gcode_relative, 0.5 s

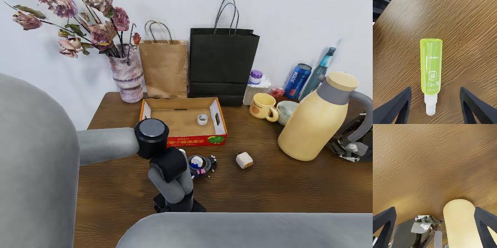R 250 -341 264, 0 0 -100, 50 87 0, 89. L 193 70 68, -21 0 -98, 68 71 -15, 55. Base. Camera 62 58 554, 70 0 -71, 0 -100 1

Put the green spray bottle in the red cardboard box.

T2 G91 G1 X-13.7 Y-1.0 Z-39.6 A0.2 B1.0 C0.8 S15.5
